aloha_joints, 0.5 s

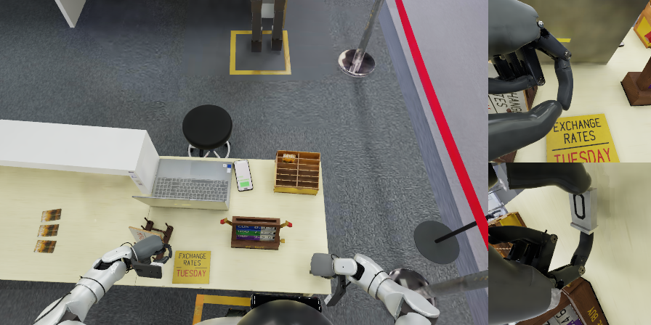R joints -43 -43 80 -72 79 -9 -31, 305 -253 30, 15 -3 -99, 31 95 1, 35, tips 69 91 121, 68 127 144, 46 91 76, 21 106 83, 1 113 79. L joints -19 61 -49 -87 -8 -3 -35, 293 324 207, -20 -59 -78, -91 41 -7, 0, tips 58 -117 75, 55 -127 120, 32 -104 59, 13 -114 66, -8 -116 61. Camera 71 36 1385, 47 3 -88, 6 -100 0
[-0.334, 1.067, -0.851, -1.513, -0.138, -0.050, -0.610, 0.00, 0.058, -0.117, 0.075, 0.055, -0.127, 0.120, 0.032, -0.104, 0.059, 0.013, -0.114, 0.066, -0.008, -0.116, 0.061, -0.753, -0.743, 1.397, -1.250, 1.372, -0.155, -0.548, 0.36, 0.069, 0.091, 0.121, 0.068, 0.127, 0.144, 0.046, 0.091, 0.076, 0.021, 0.106, 0.083, 0.001, 0.113, 0.079]

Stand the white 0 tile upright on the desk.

[-0.334, 1.067, -0.851, -1.513, -0.138, -0.050, -0.610, 0.00, 0.058, -0.117, 0.076, 0.055, -0.127, 0.120, 0.032, -0.104, 0.059, 0.013, -0.114, 0.066, -0.008, -0.116, 0.061, -0.626, -0.797, 1.295, -1.385, 1.219, 0.062, -0.283, 0.29, 0.069, 0.090, 0.122, 0.068, 0.127, 0.144, 0.046, 0.091, 0.076, 0.021, 0.106, 0.083, 0.001, 0.113, 0.079]
